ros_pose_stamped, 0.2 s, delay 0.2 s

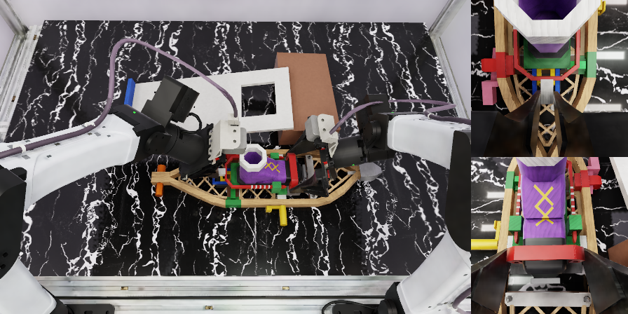R 297 -146 51, -2 93 -38, 100 2 -1, 82. L 294 20 60, 0 -70 -71, -100 -1 1, 13. Camera -10 -11 724, 45 -1 -89, 0 -100 1
right_pose: {position: {x: 0.2968, y: -0.1458, z: 0.0506}, orientation: {x: -0.584, y: -0.590, z: -0.389, w: 0.399}}
right_gripper: {position: 0.0822}
left_pose: {position: {x: 0.2936, y: 0.0204, z: 0.0598}, orientation: {x: 0.658, y: -0.651, z: 0.267, w: 0.268}}
left_gripper: {position: 0.0135}

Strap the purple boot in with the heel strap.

right_pose: {position: {x: 0.2967, y: -0.1459, z: 0.0507}, orientation: {x: -0.584, y: -0.590, z: -0.389, w: 0.399}}
right_gripper: {position: 0.0694}
left_pose: {position: {x: 0.2938, y: -0.0030, z: 0.0615}, orientation: {x: 0.651, y: -0.654, z: 0.273, w: 0.273}}
left_gripper: {position: 0.0000}
